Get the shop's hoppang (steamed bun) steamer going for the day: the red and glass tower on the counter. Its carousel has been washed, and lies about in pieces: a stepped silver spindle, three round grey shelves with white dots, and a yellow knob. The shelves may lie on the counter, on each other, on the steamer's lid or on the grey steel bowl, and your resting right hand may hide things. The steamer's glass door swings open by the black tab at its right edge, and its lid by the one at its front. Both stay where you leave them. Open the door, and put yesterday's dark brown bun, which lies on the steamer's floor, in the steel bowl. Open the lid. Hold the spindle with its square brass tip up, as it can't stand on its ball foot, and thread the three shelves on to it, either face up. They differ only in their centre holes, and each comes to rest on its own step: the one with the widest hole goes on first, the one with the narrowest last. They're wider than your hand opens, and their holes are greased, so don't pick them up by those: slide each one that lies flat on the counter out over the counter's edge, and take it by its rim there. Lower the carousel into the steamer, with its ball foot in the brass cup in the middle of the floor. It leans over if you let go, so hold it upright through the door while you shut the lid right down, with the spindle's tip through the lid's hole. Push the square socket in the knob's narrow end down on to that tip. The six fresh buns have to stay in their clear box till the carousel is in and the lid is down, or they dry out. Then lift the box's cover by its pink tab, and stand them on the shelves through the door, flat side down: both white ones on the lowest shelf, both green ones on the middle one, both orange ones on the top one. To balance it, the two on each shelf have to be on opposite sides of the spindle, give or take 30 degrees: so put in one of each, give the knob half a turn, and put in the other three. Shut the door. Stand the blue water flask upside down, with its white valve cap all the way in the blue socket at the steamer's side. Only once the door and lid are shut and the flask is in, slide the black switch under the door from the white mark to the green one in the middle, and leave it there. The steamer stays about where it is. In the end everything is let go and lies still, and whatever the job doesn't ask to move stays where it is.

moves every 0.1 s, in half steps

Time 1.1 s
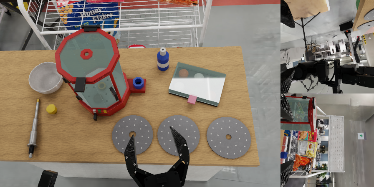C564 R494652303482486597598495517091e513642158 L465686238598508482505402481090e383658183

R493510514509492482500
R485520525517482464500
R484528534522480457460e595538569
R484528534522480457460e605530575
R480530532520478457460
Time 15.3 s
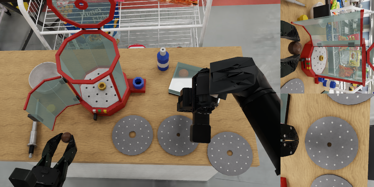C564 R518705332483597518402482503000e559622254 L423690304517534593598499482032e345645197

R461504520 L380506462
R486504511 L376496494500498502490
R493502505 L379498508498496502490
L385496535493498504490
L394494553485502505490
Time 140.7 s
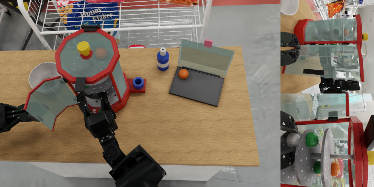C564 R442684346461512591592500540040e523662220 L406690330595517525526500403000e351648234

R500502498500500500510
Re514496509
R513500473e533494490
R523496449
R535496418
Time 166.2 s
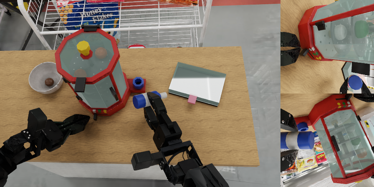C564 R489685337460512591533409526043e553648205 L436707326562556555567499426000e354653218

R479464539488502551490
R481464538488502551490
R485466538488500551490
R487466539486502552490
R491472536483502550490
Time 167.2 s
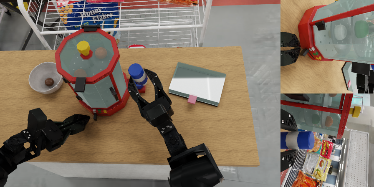C564 R483676353459503591590483541043e535659212 L436707326562556555567499426000e354653218

R487516525483502536490
R482522534489502525490
R485522536494502511490
R483518530
R485512519
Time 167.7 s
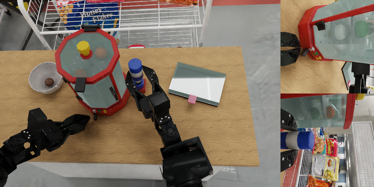C564 R480681360461504592592500539043e527661218 L436707326562556555567499426000e354653218

R488506513e507496523
R491500506e513494514
R492496502
R491496498
R496496499
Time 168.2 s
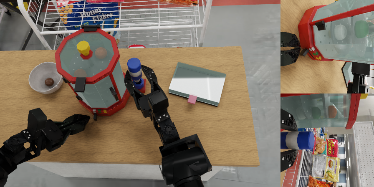C564 R479683362460504592592500540043e528661220 L436707326562556555567499426000e354653218

R496496499
R496496499
R496496499
R496496499
R496496499
R496498501
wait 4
R501500496
R505502493
R506504491
R511504492
R509500496
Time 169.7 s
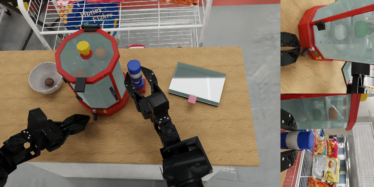C564 R480683360460504591592500540043e529661219 L436707326562556555567499426000e354653218

R506500499e511496502
R504504501e509496506
R500512500
R502514500
R500514500
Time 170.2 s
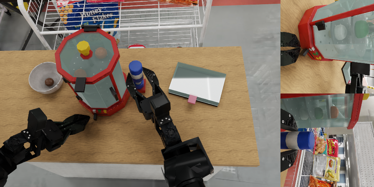C564 R480684360460503592592500540043e530660220 L436707326562556555567499426000e354653218

R498516500
R498516498
R498514500
R498516500e506498509
R500514500e508496509
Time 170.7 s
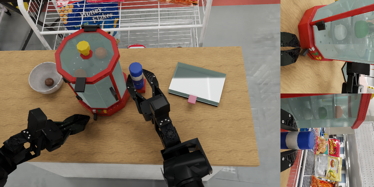C564 R480688360460503592592500540043e529660221 L436707326562556555567499426000e354653218

R500514498
R500514500
R500512500
R498506500
R498506498
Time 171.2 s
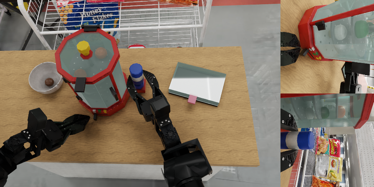C564 R480689361460503592592500540043e529660222 L436707326562556555567499426000e354653218

R498506498
R500506498
R500506498
R500506498
R500506498
R500506498
R500506498
R500506498
R500506498
R500506498
R500506498
R500506498500500500516
R500504498500500500516
R500502498500500500513
R500490502502500502506
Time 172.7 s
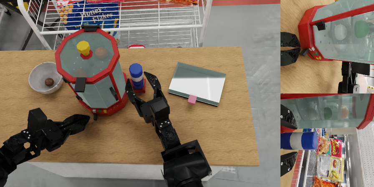C564 R480691360460504592592500540057e530660221 L436707326562556555567499426000e354653218

R516490468
R530488437
R554480422500500500533e561480425
R562464423502500502533
R566460432504500499526
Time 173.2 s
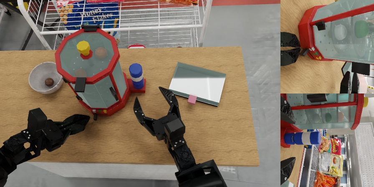C564 R491689343460505591591500540083e540657207 L436707326562556555567499426000e354653218

R559464439502500502511
R545466459
R529474474
R514478489
R506484501
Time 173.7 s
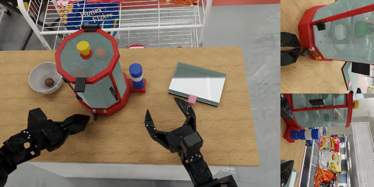C564 R499686334460505591591501540090e547651198 L436707326562556555567499426000e354653218

R501486504
R503486504
R503486504
R501486504
R501486504
R503486505
R503486505
R503486504
R503488504
R503488505
R503488505
R503486504
R501486504
R501486506
R503488505
R503488505
R503488505
R503488505
R503488505
R503490504
R500492502
R500494500
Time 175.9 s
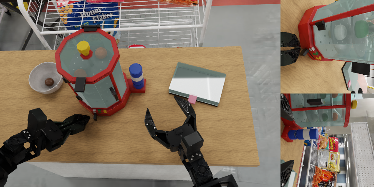C564 R499684335460504591591501540090e547651199 L436707326562556555567499426000e354653218

hold
hold
hold
L510500500
L520500498
L526500499
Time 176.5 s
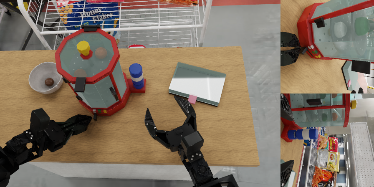C564 R499684335460503591591501540090e547651198 L438707326562556555567499426000e355654218

L526498499
L526498499
L528498499
L520498498
L508498498
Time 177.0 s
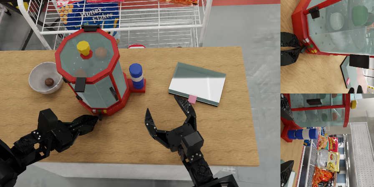C564 R499684335460503591591501540090e547651198 L443707326562556555567499426000e357655219

hold
hold
L482494491
L464488483
L446470462500500502540
L444452444500500500540
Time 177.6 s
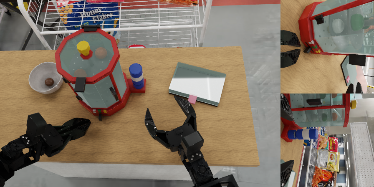C564 R499684335460503591591501540090e547651198 L436703320562556555567499425015e351651214

L436446443500500500540
L429450449500500502540
L433456458500500502540
L442462463500500500540
L458474474500500500531e476468462
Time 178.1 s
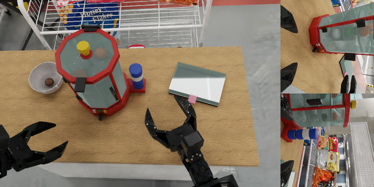C564 R499684335460503591591501540090e547651198 L422692309563555555566499425071e338640202

L472484481500500502519e488480472
L486492491500500500509
L495498497
hold
hold
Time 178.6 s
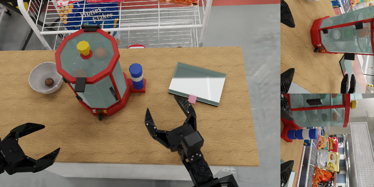C564 R499684335460503591591501540090e547651198 L419690307563555555566499425091e336638199

hold
hold
hold
hold
hold
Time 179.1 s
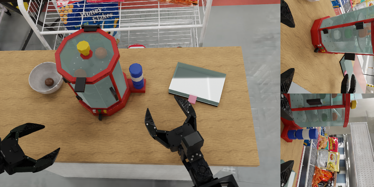C564 R499684335460503591591501540090e547651198 L419690307563556555566499425091e336638199

hold
hold
hold
hold
hold
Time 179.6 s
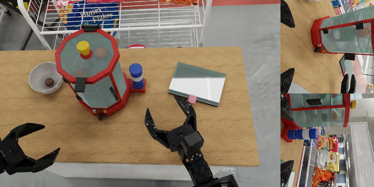C564 R499684335460503591591501540090e547651198 L419690307563556555566499425091e336638199

done
